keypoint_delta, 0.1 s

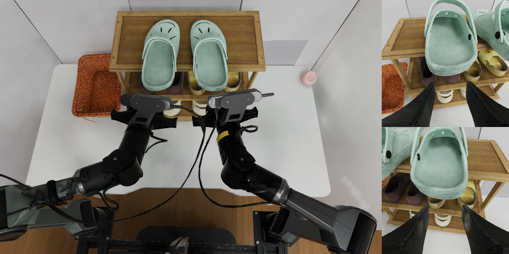R 70 622 328, -13 41 90, 99 -1 15, 41. L -112 617 322, 13 43 89, 99 0 -15, 41. Camera 1021, -1 93 37, 100 1 0

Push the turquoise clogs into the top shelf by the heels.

R501497533487505494495506500 L496501533508507493500506498
